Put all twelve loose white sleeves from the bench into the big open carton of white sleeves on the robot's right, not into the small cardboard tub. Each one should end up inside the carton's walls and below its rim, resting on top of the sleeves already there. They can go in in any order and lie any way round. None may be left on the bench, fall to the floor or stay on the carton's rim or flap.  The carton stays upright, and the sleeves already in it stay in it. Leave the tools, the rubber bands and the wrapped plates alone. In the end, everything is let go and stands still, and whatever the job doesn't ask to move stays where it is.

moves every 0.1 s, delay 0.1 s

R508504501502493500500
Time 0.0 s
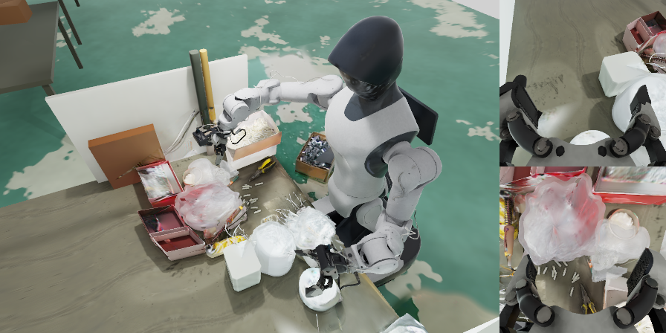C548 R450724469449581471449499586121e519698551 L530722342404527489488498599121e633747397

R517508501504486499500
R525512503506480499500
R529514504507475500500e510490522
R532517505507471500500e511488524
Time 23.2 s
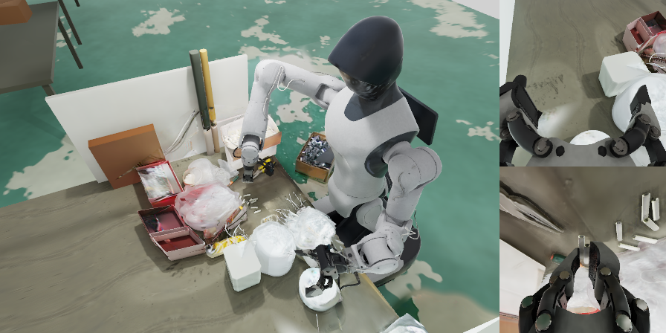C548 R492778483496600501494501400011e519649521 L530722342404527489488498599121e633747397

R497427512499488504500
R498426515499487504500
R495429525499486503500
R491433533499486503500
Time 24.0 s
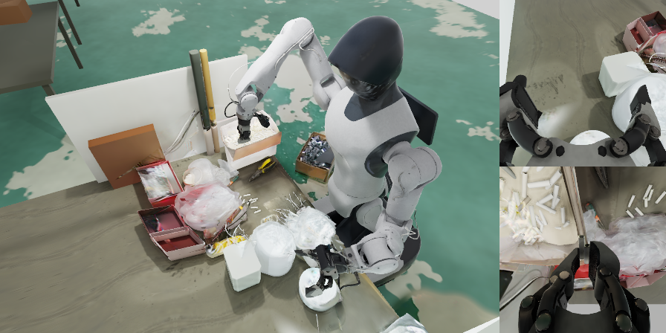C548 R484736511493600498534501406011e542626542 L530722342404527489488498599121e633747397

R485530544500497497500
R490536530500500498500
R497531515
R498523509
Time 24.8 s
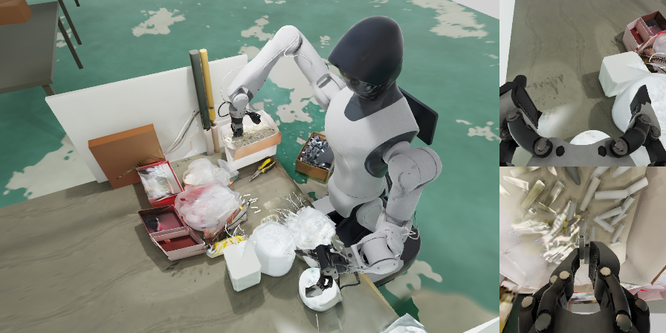C548 R478751525496600498537500407011e535633547 L530722342404527489488498599121e633747397

R500499500500499500514
R500499500500499500512
R501491497500500500508
R502483495
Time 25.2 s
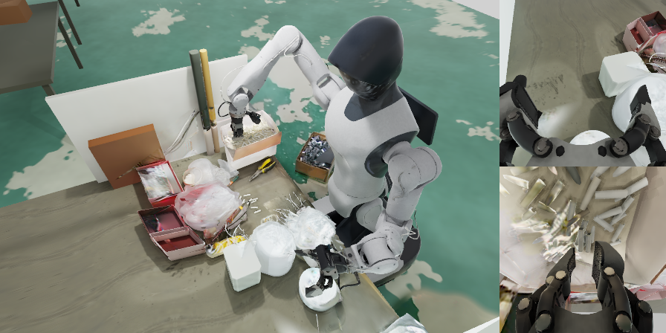C548 R478750525496600498538500407022e536633547 L530722342404527489488498599121e633747397

R502472488500496500500
R502464482499493500500
R503466466498487500500
R505472454498481500500
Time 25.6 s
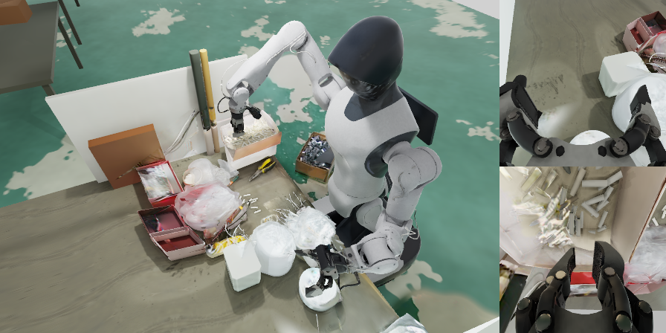C548 R480738518497600496546498411022e539628544 L530722342404527489488498599121e633747397

R511491443500483500500
R516507438501487501500
R522525439502490500500
R522535444502492500500
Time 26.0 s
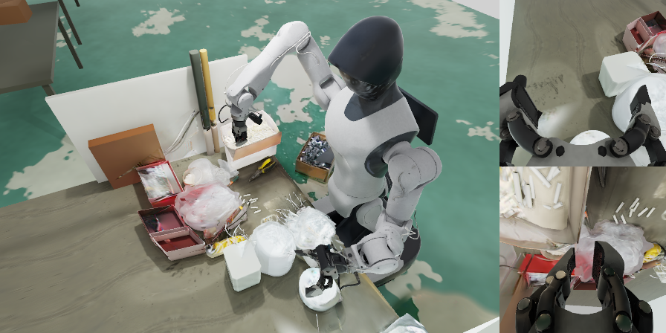C548 R484737497496600496561499421022e538627536 L530722342404527489488498599121e633747397

R520546451502491499500
R518553456501490499500
R515558461501491499500
R514560463501491498500
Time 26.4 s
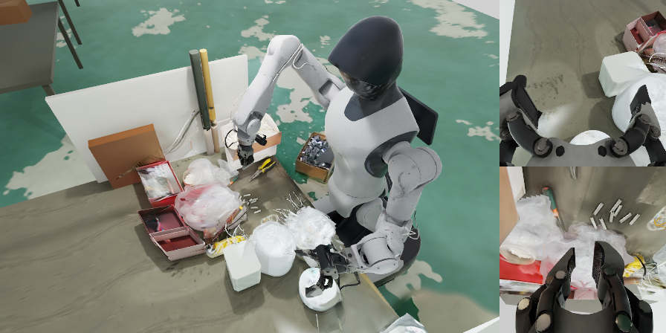C548 R490757476496600496570500429022e527636519 L530722342404527489488498599121e633747397

R513559466501491498500
R513556467501492499500
R511549475501494500500
R509542481500496499500
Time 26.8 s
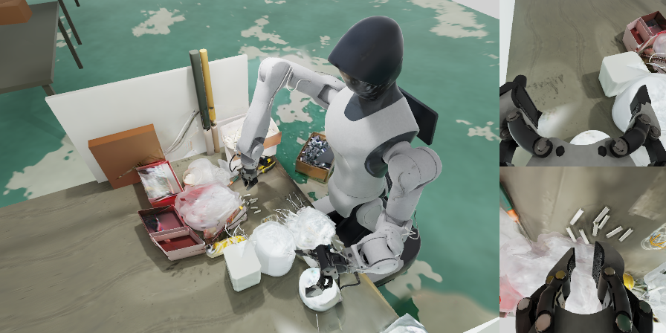C548 R494778464497600497577500436022e519650506 L530722342404527489488498599121e633747397

R505531490
R502523495
R501512498
R502504499
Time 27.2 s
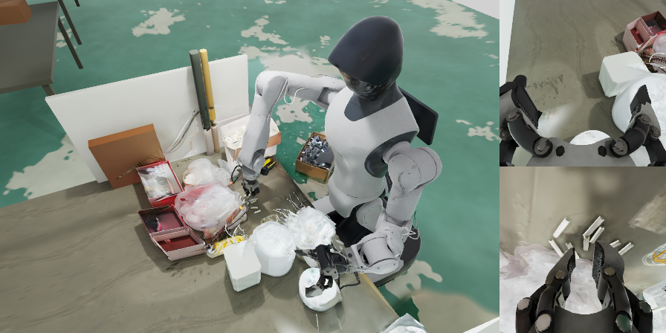C548 R495788461498600497578500437022e517658501 L530722342404527489488498599121e633747397

R501500499
hold
R501505498500502501500
R501510497500504501500
R502511497
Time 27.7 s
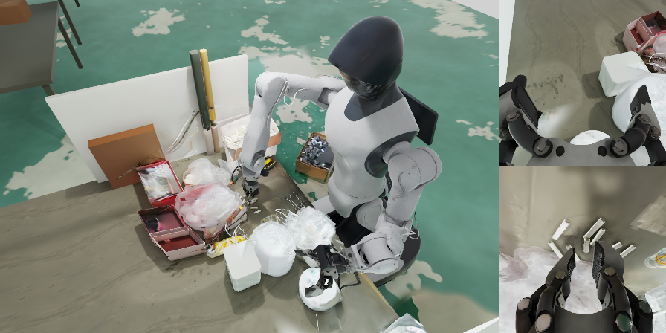C548 R495789461496600497577501436022e517659501 L530722342404527489488498599121e633747397

R501509498
R501506499
R501504499
hold
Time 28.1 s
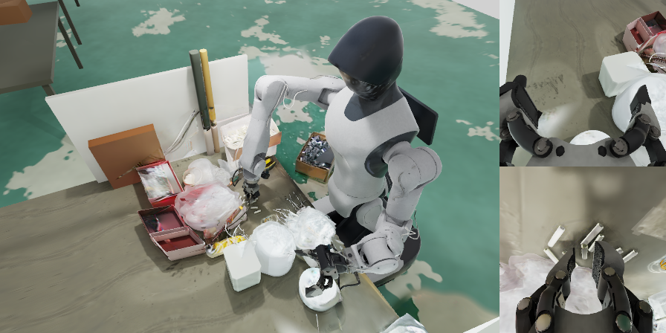C548 R495792461497600497576500435022e516662500 L530722342404527489488498599121e633747397

hold
hold
hold
R500500500500500500478
R500500500500500500478
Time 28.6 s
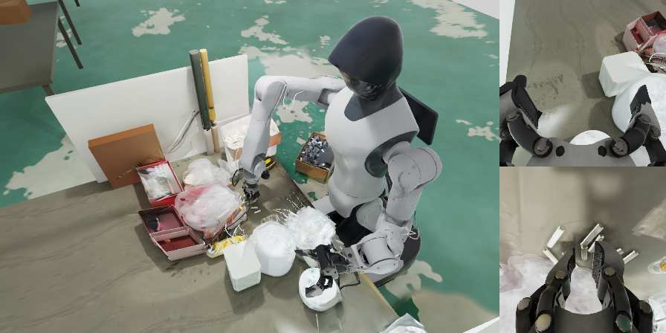C548 R495792460497600497576500435017e516662500 L530722342404527489488498599121e633747397

R500500500500500500489
hold
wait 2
R500493501
R501486502
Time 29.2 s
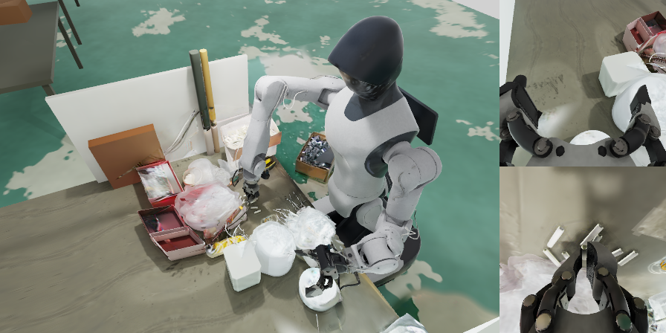C548 R495791460497600497576500435005e517660501 L530722342404527489488498599121e633747397

R501473508500501500496
R500463514500502500496
R498452524500505500496
R498446533500506500496
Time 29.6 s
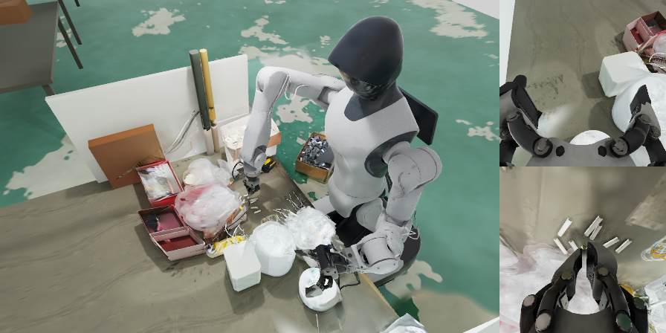C548 R496778466497600497574500433005e520649507 L530722342404527489488498599121e633747397

R497441538501507500496
R497440540501508500496
R497440542500508500496
R497442544500508500496
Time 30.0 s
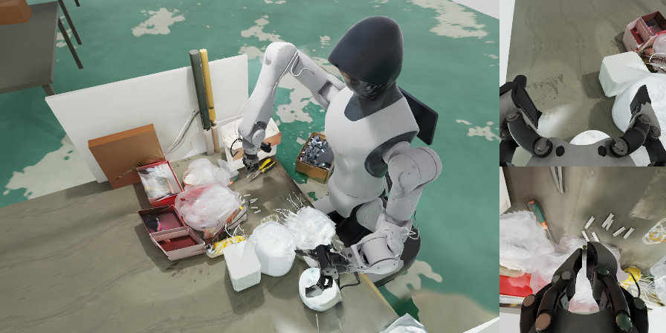C548 R495758480498600499568501426005e528635520 L530722342404527489488498599121e633747397

R494447549499507500496
R492453553499507501496
R490465561499508501496
R490475565499507501496
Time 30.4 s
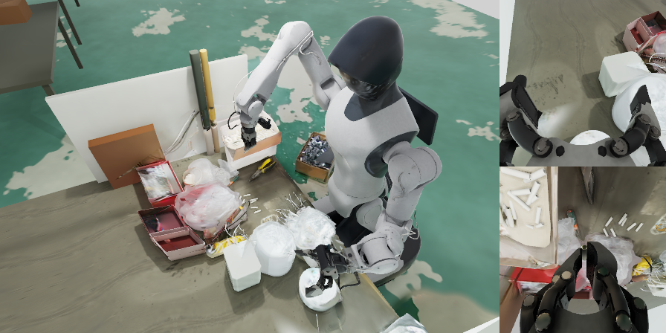C548 R492738503498600499560501420005e542624538 L530722342404527489488498599121e633747397

R492498563498507502496
R493516557497506503496
R498530540498503501496
R499535527499502500496e486513508
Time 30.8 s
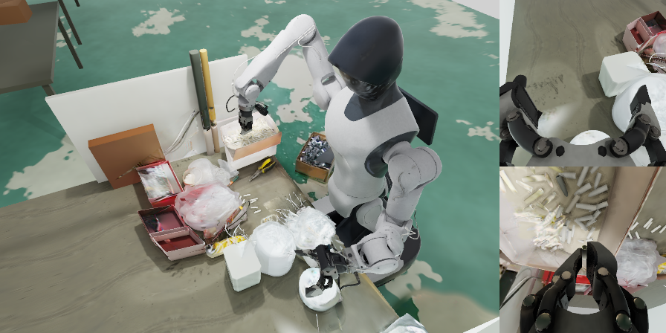C548 R489740523495600497555501416005e547625548 L530722342404527489488498599121e633747397

R500529514
R501522510
R500511504
R501504502
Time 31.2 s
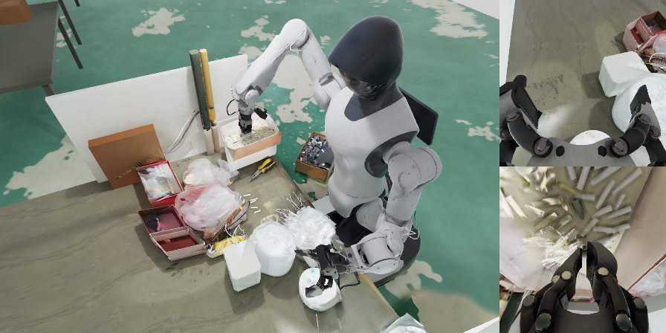C548 R488750529495600497554500416005e542629550 L530722342404527489488498599121e633747397

hold
hold
R500499500500500500518
R500499500500500500518
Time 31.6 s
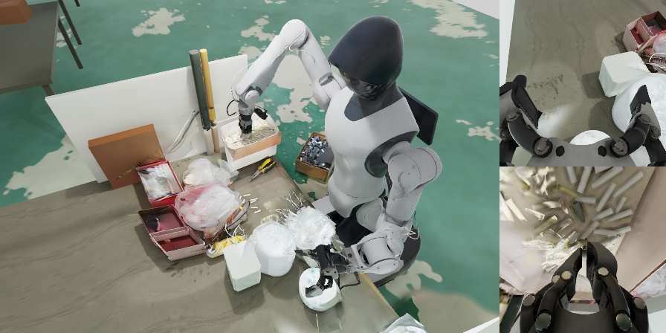C548 R489750529495600497554500416006e542629550 L530722342404527489488498599121e633747397

R501491498500500500514
R502484496
R499472489499503501500
R497464484499506502500
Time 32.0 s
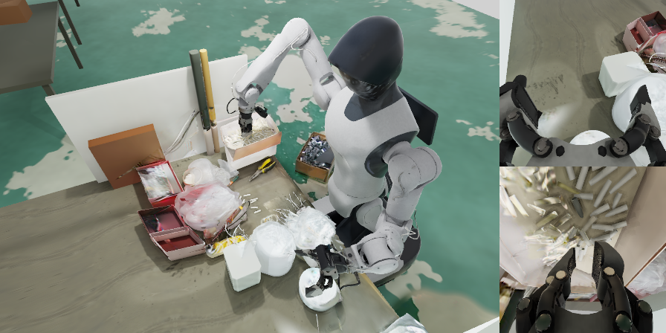C548 R489744528495600496551499414021e545626549 L530722342404527489488498599121e633747397

R495467468499508503500
R496475456499510502500
R505492443500506500500e493492469
R512506437501503499500e485496463
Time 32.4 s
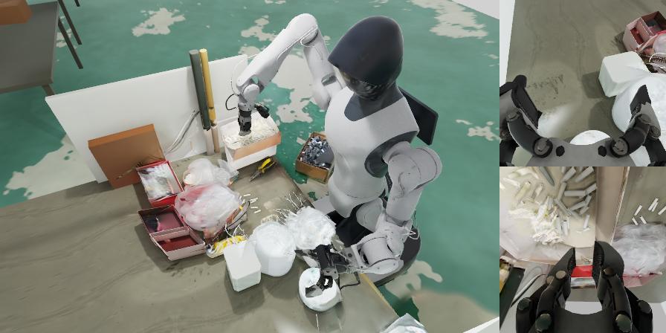C548 R488734511492600496539499408021e547623543 L530722342404527489488498599121e633747397

R516522438
R516531441501500498500
R514544449501502498500
R509552455500502499500
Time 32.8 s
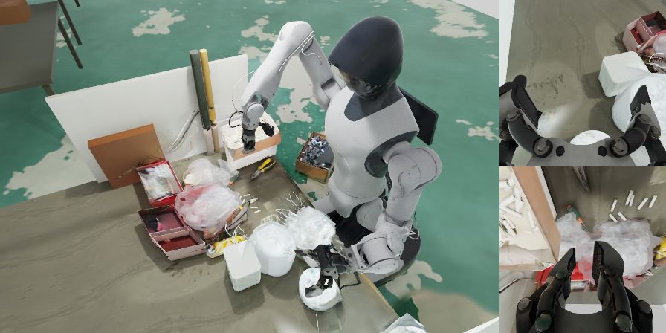C548 R492745488492600497536500407021e537627529 L530722342404527489488498599121e633747397

R507559463500503499500
R505562467501504499500
R503562473501504499500
R501560476500504499500
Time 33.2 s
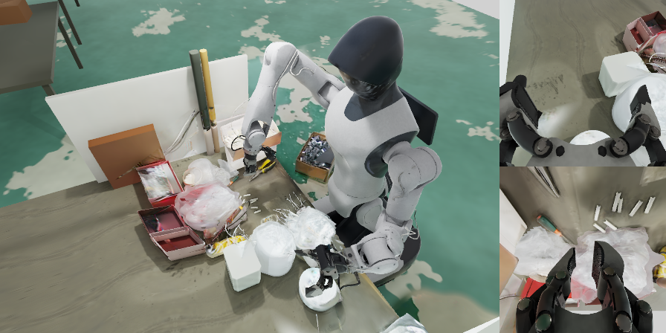C548 R493768474491600497530500405021e524641516 L530722342404527489488498599121e633747397

R501552484500503499500
R501545489
R501532494
R501523497
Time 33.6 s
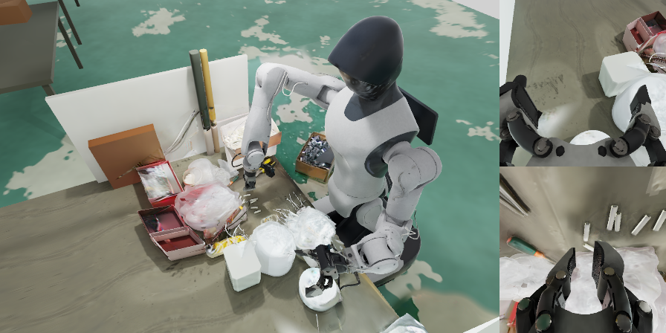C548 R492786470492600498527500404021e517654508 L530722342404527489488498599121e633747397

R500511498
R501504499
hold
hold
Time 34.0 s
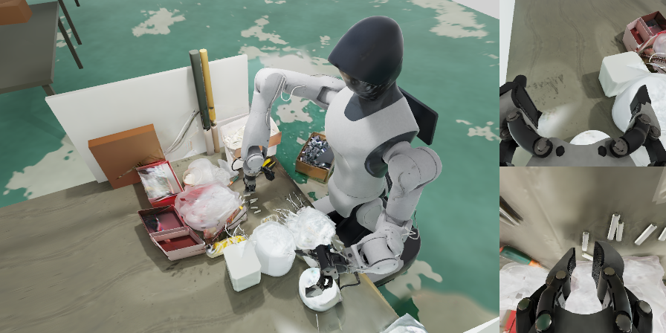C548 R492788470492600498527500404021e516658507 L530722342404527489488498599121e633747397

hold
R500507499
R499513499
R499514499
R499511500
R500507500
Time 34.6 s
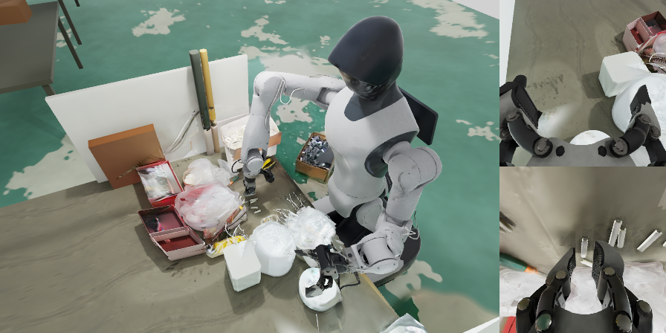C548 R492793469492600497527500404021e515661506 L530722342404527489488498599121e633747397

R500504500
R499502500
hold
hold
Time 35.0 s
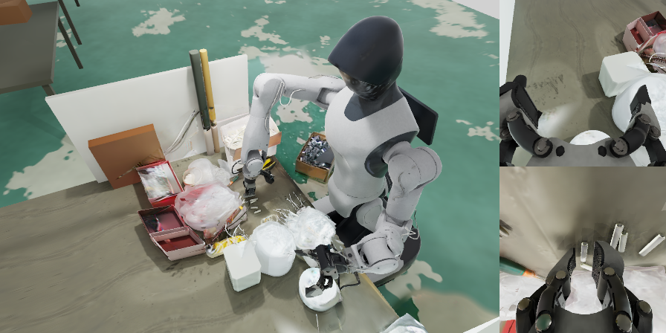C548 R492794469492600497527500404021e515662505 L530722342404527489488498599121e633747397

hold
R500500500500501500479
R500500500500501500479
R500500500500500500489
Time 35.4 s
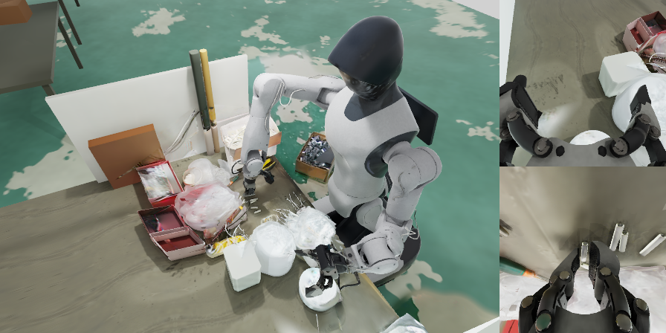C548 R492794469492600497527500404008e515662505 L530722342404527489488498599121e633747397

hold
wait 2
R501494502
R502486502
R500472505
